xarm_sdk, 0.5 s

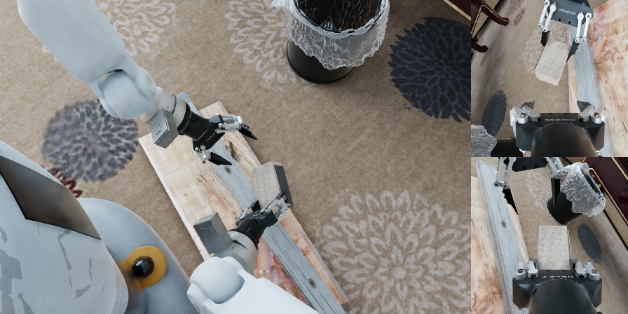R 404 -32 173, 76 29 -58, 64 -41 65, 59. L 416 88 180, 49 -55 -68, -78 8 -62, 87. Camera 156 -204 1128, 23 29 -93, 78 -63 0
right.set_servo_cartesian([403.8, -31.9, 173.4, 131.8, -29.7, 86.7])
right.set_gripper_position(493)
left.set_servo_cartesian([415.6, 88.4, 180.1, -137.5, -22.9, -115.2])
left.set_gripper_position(732)

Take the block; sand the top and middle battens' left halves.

right.set_servo_cartesian([424.7, -42.4, 181.6, 121.2, -16.3, 109.2])
right.set_gripper_position(403)
left.set_servo_cartesian([420.2, 25.2, 184.8, -121.7, -16.5, -120.7])
left.set_gripper_position(739)
